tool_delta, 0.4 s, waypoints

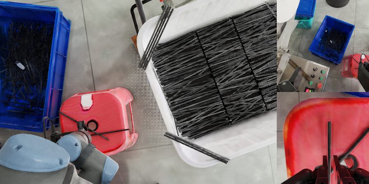R -224 1235 -150, 0 100 0, -15 0 99, 11. L -559 472 -287, -17 87 47, 95 1 31, 88. Camera 1596, -2 100 2, 100 2 0

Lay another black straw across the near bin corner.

R500500518500500500499
